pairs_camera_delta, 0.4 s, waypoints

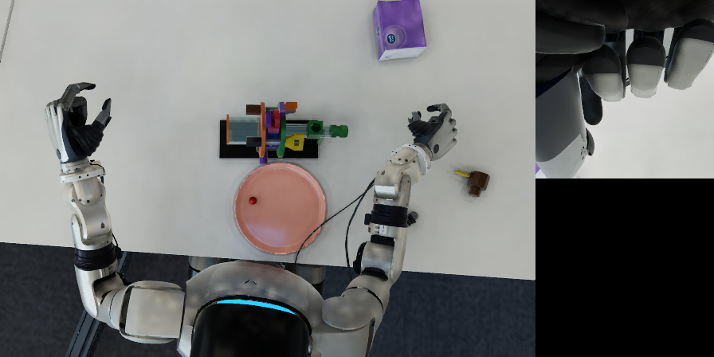R 313 -135 836, -17 -61 78, -93 35 7, 16, tips -10 -83 123, -12 -111 122, -1 -82 78, 13 -84 74, 29 -88 66. L -264 -132 655, 71 -71 6, -60 -64 -49, 24, tips 21 72 133, 19 108 131, 20 80 83, 32 82 74, 44 86 63. Camera 899, 0 -12 -99

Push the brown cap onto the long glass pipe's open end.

R: position x=+96 y=+116 z=-13 rotation rx=-10.9 ry=+16.5 rz=+32.1 grip=+4 thumb thumb_x=+0 thumb_y=+0 thumb_z=+0 index index_x=+0 index_y=+0 index_z=+0 ring ring_x=+0 ring_y=+0 ring_z=+0 | L: position x=+0 y=+0 z=+0 grip=+2 thumb thumb_x=+0 thumb_y=+0 thumb_z=+0 index index_x=+0 index_y=-1 index_z=+0 middle middle_x=+0 middle_y=+0 middle_z=+0
